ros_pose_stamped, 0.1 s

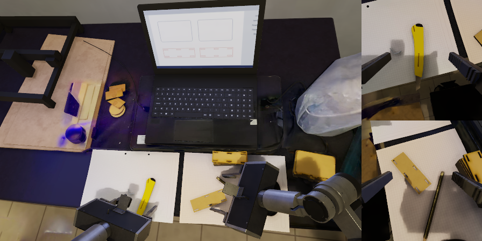R 499 49 57, 14 57 -81, 97 -25 0, 92. L 441 273 60, 46 -10 -88, -20 -98 1, 92. Camera 378 28 809, 39 20 -90, 14 -98 -15
right_pose: {position: {x: 0.4988, y: 0.0489, z: 0.0570}, orientation: {x: -0.751, y: -0.583, z: -0.242, w: 0.190}}
right_gripper: {position: 0.0920}
left_pose: {position: {x: 0.4411, y: 0.2735, z: 0.0602}, orientation: {x: 0.966, y: -0.096, z: 0.239, w: 0.027}}
left_gripper: {position: 0.0920}

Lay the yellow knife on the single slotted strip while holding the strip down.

right_pose: {position: {x: 0.4983, y: 0.0493, z: 0.0567}, orientation: {x: -0.752, y: -0.584, z: -0.242, w: 0.189}}
left_pose: {position: {x: 0.4423, y: 0.2760, z: 0.0612}, orientation: {x: 0.966, y: -0.095, z: 0.240, w: 0.025}}
